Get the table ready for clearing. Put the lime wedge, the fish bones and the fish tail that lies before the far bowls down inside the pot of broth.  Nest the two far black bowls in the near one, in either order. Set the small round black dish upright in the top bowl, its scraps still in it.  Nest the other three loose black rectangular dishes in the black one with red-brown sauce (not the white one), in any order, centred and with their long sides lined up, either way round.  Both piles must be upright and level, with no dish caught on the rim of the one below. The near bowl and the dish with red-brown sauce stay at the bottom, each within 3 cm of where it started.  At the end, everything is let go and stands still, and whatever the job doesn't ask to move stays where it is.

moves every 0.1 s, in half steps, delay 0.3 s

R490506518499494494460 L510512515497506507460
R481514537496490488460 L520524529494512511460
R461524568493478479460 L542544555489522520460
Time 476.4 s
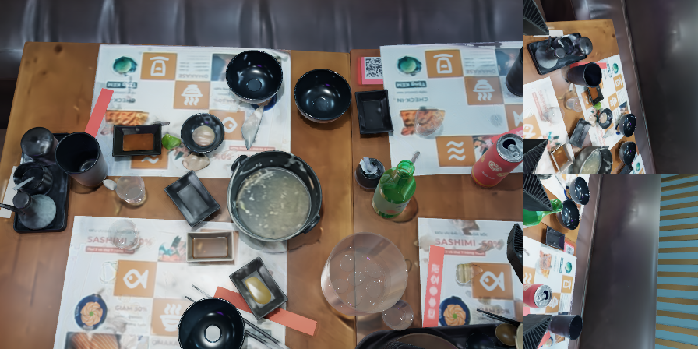C570 R600690309478529593597501523108e594704179 L405688286531557576593499463108e413685173

R448532588492470471460e629466584 L555560571484528527463
R438536600489464465460e639446611 L568570579480532529478
R432542601486460462460 L567574583478534531488
R429540597486456456474 L567574583480534531500
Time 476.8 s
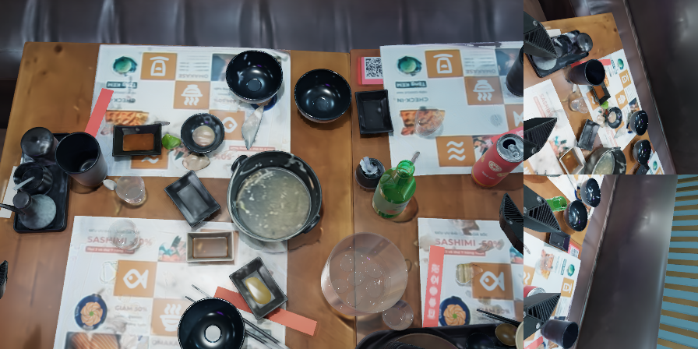C570 R596693319472535589594490533067e606702187 L409694294531565570588507454067e406681179

R425538594485454454487 L565574584480534531500
R427534581487454451495 L564574582478534531500
R431528571487454449500 L560568578480532531500
R461510540494474471500 L525542549487518522500
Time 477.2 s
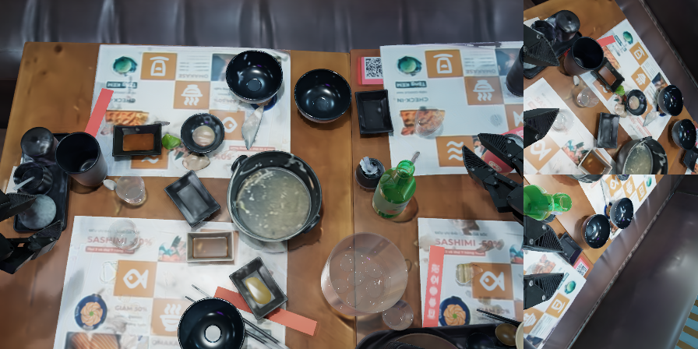C570 R582703338460553575575471560025e629688213 L423709311529580553572518433051e389666201

R446518544494472471500 L509542549487516524500
R462518530495480479500 L518536538490514516500
R437524539494474473500 L527550551487520524500
R427550551490464459500 L546568568482526529500
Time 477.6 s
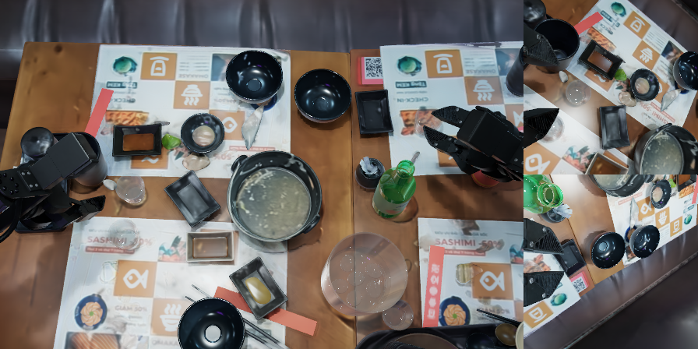C570 R570709349460570559547460579022e634674239 L434719325523589538555521419051e386637232

R400570553486454456500 L563574588481534533500
R414580549488456457500 L563580584481532533500
R426588547488460457500 L561578586481532533500
R437592537486462460500 L558572581482530529500
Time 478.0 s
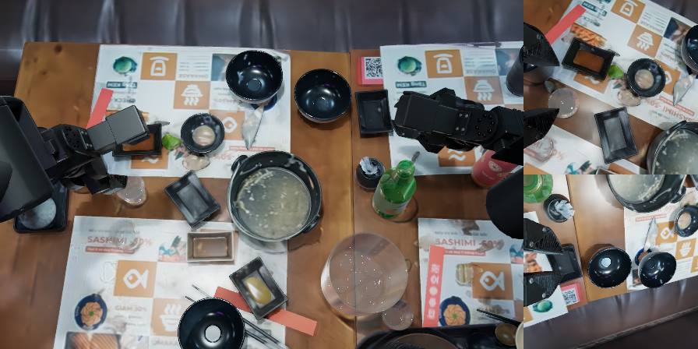C570 R557718357467583545517459589022e624672258 L441729338511596526537520409051e403620260

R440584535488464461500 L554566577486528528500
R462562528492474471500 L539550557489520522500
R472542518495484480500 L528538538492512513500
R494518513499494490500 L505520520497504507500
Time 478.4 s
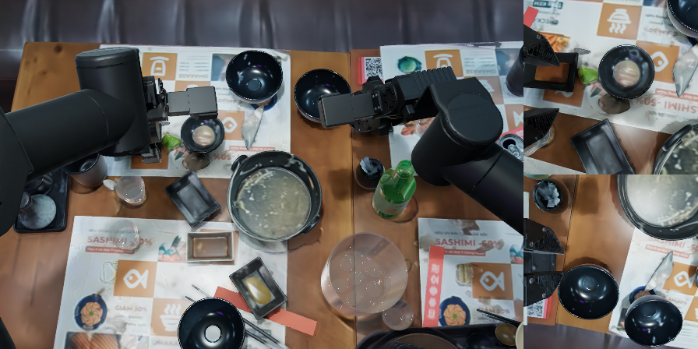C570 R542736366482594528478468592022e605669275 L453743355494599512511513401051e432627285

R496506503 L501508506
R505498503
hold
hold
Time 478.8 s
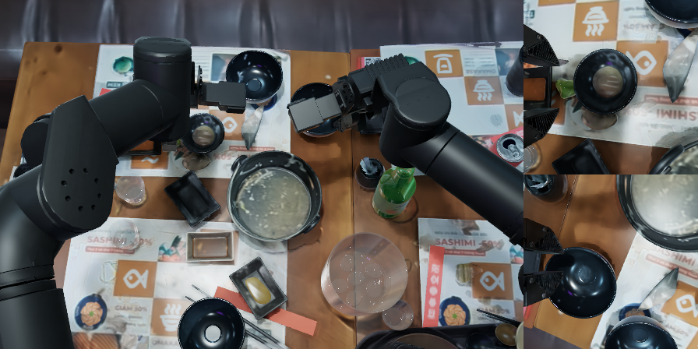C570 R537744368490597524465474590022e592669281 L458750362486599508502508400051e446637290

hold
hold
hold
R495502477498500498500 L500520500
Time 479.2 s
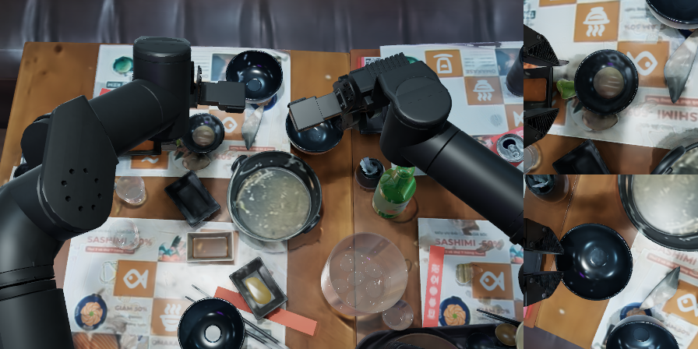C570 R537744369490597524465474590022e593668281 L457750362486599508502508400051e446638290

R487506451496500499500 L498540500
R473518423492498497500 L499550496
R468530406487498496500 L502548498
R475542441492498499500 L502540500
R488552486 L502534500
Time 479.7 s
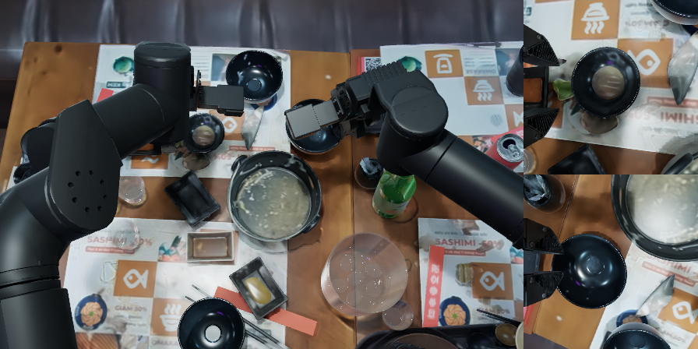C570 R536744363492597522466477591022e594669280 L457754362486599508502509400051e447641291

R499548504 L502518500500500500460e492526497
R494542501 L502508500500500500460e488518498
R496524501500500500478 L506504497499498496460
R497510496500500500478 L504502497500500498474
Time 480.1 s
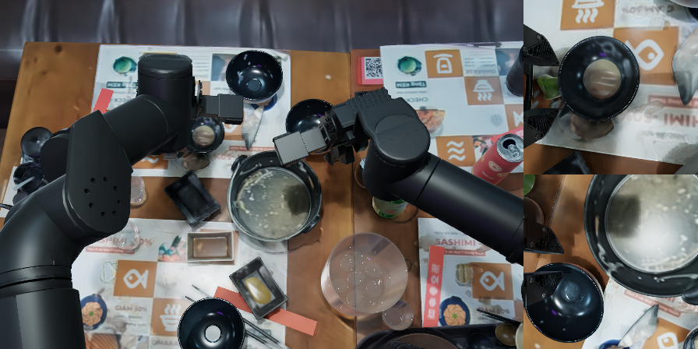C570 R533752354493598518465481592022e594673279 L456761362485599508502509400047e448647291

R498502498500500500486 L504502497500500500474
R497502496 L504502497498500500474
R497502496 L504502497
R498502498 L502502498
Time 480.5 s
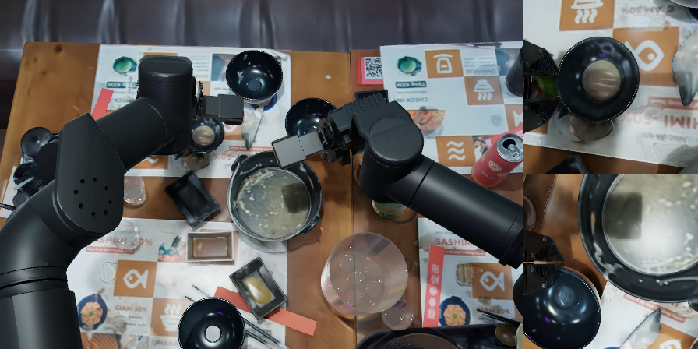C570 R532756355493598518465481592004e593675278 L456762363486599509502509400027e446649290

R498502498
R498502498
R498502498
R498502498
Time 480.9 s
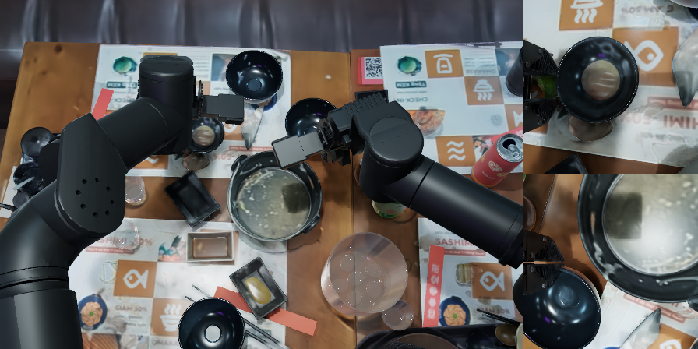C570 R532756355493598518465481592004e593675278 L456762362486599508502509400027e447650290

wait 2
R498480498
R498460498
R501424482504488501497
R508396469508478503497
R512392444516466502497
R512398428523460503497
R513418407525456503497 L506484489e477488497
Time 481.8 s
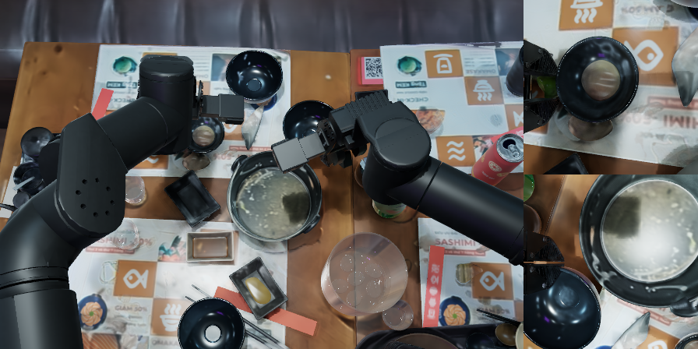C570 R532747350492598517460482590004e598672277 L456762362486599508502509400027e447649290

R516428401527456502497 L513464480e467470497
R516448387522454501497 L525436460
R513460383522456499497 L529416447
R493468384514456498497 L538410430
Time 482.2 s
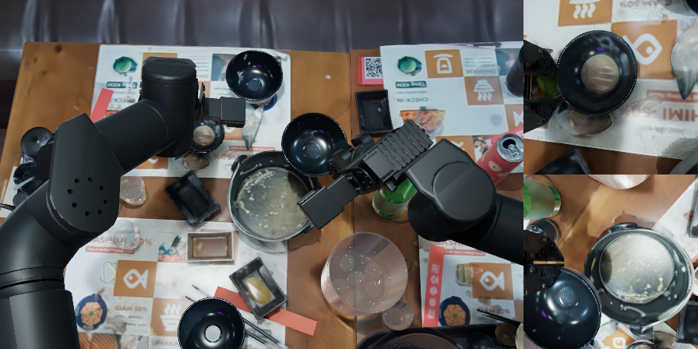C570 R534730333484595527436469570004e617666268 L457761360485599507502507400027e445648290

R471472381507452495497 L545412423
R439472402501452494497 L559412431
R417472417493454493497 L568412442
R395478432489452492497 L590422463
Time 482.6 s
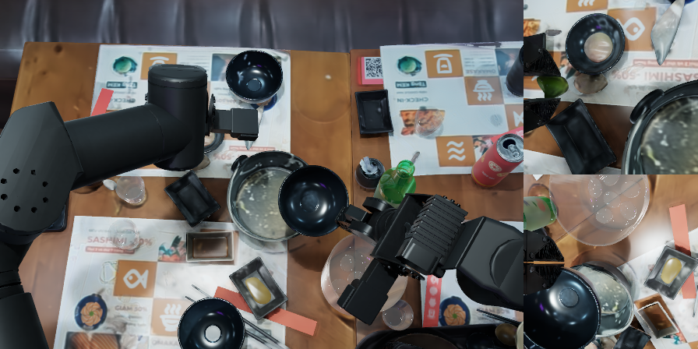C570 R533722308475592531417463541004e630662257 L464747346485599507503507400027e438634288

R392490441488452490497 L606436477
R395518444488454488497 L607494483e563526519
R403542443486454486497 L597546488e566562523
R418560447488458488497 L574594479
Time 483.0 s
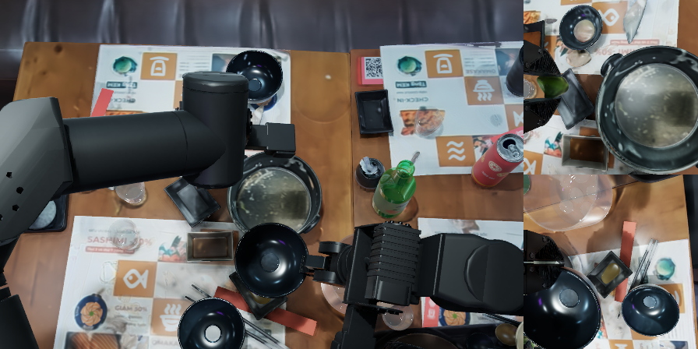C570 R517720290473595514405471512004e620664265 L479732334485599506503507400027e440626287

R431566455493462491497 L554608482
R453554468497474496497 L521600491
R469538478500484498497 L506584497
R487518494500492500497 L495556505
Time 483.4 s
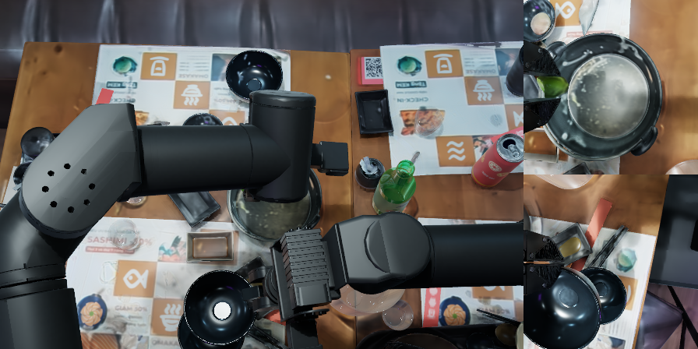C570 R498729278480598497404480483004e599669278 L497743331486599508501509400027e453636291

R494504501 L494536501
R499498506 L497514507502500500514
R501498506 L497504507502500500512
R501498506 L497498508502498500510e494510499
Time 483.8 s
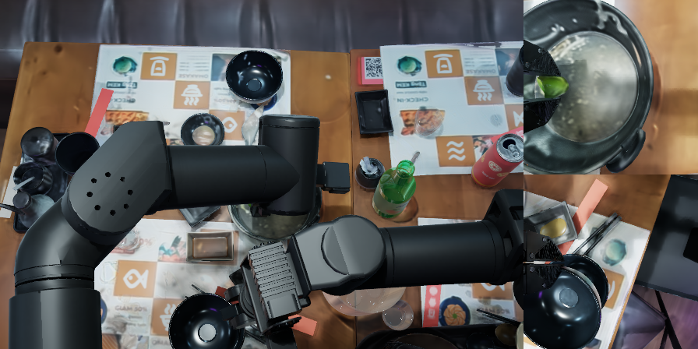C570 R493736273482598494406481472004e591672280 L499758330486599507502507400027e457647291

R501498504 L495496507e494510499
R499498504 L496498503
R498498502 L497496505
L497496505
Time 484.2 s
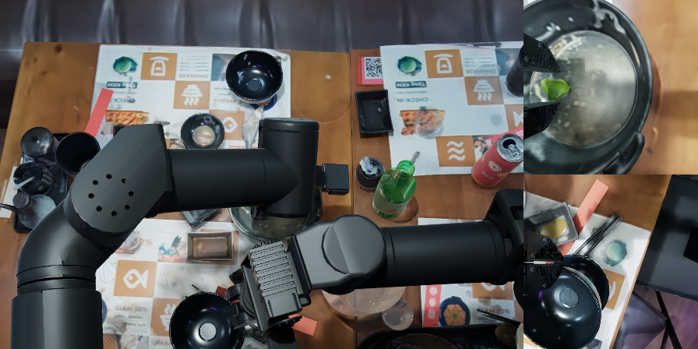C570 R493736273482598494406481472004e591672280 L499760330486599508502508400037e457649291

L499498504
L498498502
hold
hold
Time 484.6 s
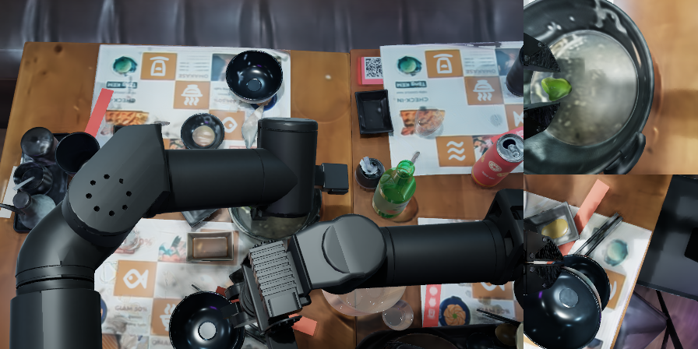C570 R493736274481598494406481473004e591672280 L499759330486599508502508400038e457650291

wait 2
R504520499500500502497
R506542497503500506497
R511552492
R510548488498500502497
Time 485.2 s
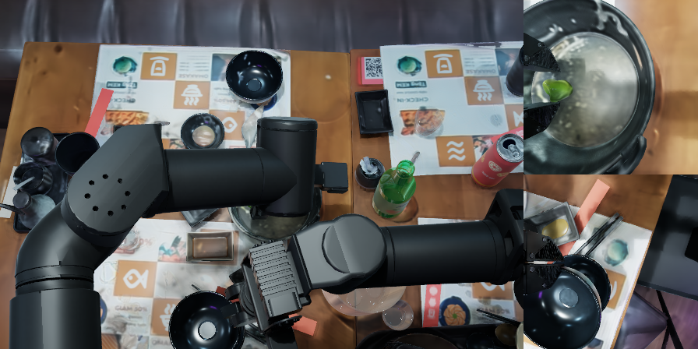C570 R492736274481598495406480472004e592673280 L499759330486599508502508400038e456650291

R505540493
R507538495
R503524495498500498514
R503512493498500498514
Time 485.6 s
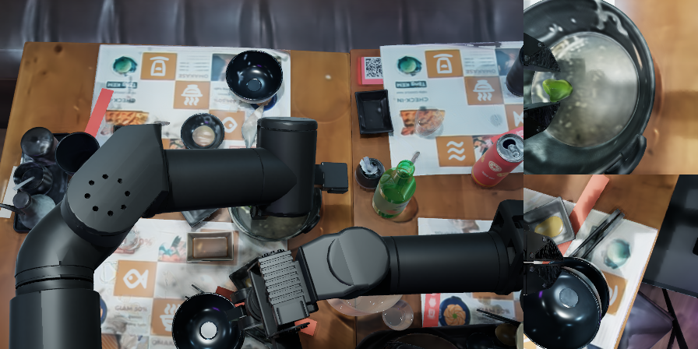C570 R493744274477597497407477472004e594676278 L499759330486599508502508400038e456650291

R501504494498500500511
R501504496498500500505
R501504496
R501504496
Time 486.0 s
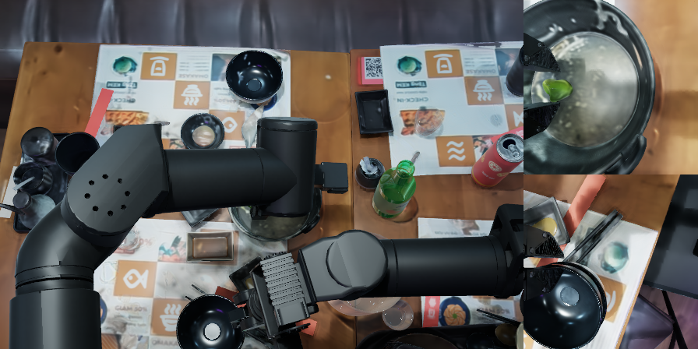C570 R493748274477597496407477473014e594677277 L499759330486599508502508400038e456650291

R502504498
hold
hold
hold
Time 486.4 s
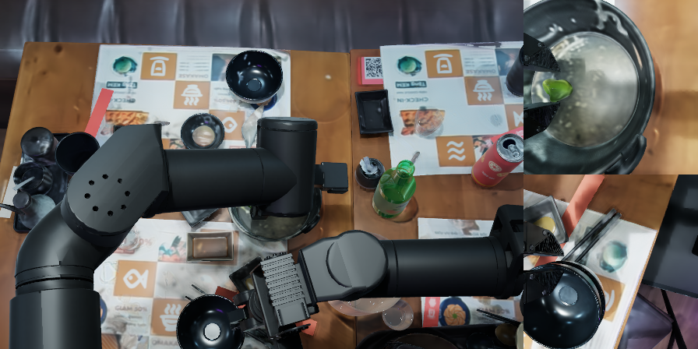C570 R493748273477597496407477473017e594677277 L499759330486599508502508400038e456649291

L500476500
L500452500
L492416503500510500500
L482394499500518498500
L436408493499534496500
L400436482495548497500
L368458468494544499500
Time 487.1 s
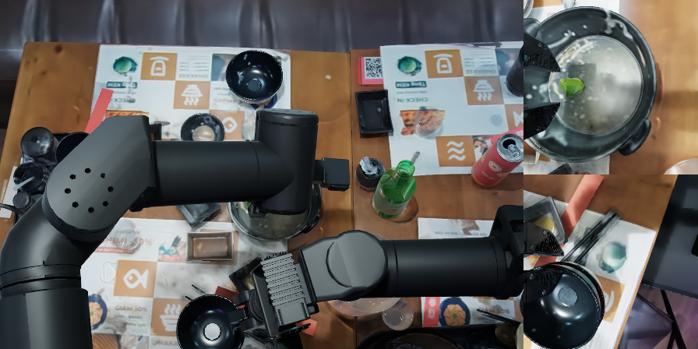C570 R494748273477597496407477473017e594677277 L498748329487599507498506400038e451641291

L368464465496538499500e366442428
R504478501 L365468463493538497500
R510456503 L371472460491544495500
R509446551502516502505 L367470463493544497500
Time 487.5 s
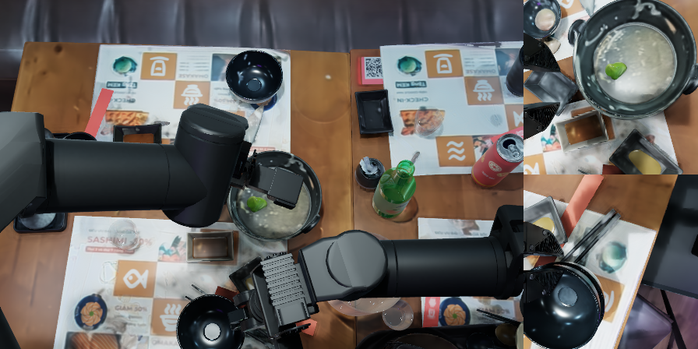C570 R494748273477597496407477473017e595677277 L478736325492599507467504406038e429623282

R509450594503532504505 L368470465493542497500
R510460624503540504500 L376472467493540497500
R511468634503542504500 L381472473495538497500
R518468637503544504500 L413478482497526496500e454528434
